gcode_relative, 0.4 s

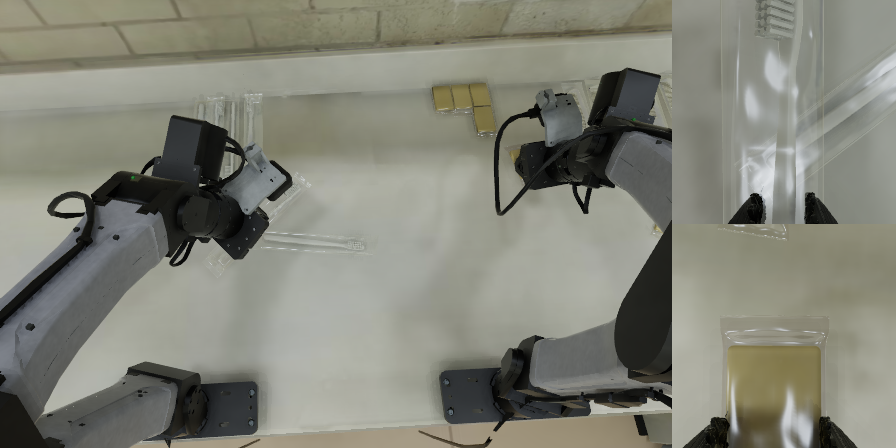R 338 -311 69, 47 9 -88, 15 -99 -2, 34. L 254 124 88, 28 -30 -91, -73 -68 0, 17. Camera -12 7 702, 39 0 -92, -5 -100 -2

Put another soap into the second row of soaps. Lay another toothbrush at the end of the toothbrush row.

T1 G91 G1 X24.2 Y24.7 Z-1.4 A0.2 B0.1 C-1.8 S0.0
T2 G91 G1 X40.1 Y35.3 Z0.6 A0.0 B0.2 C10.6 S0.0
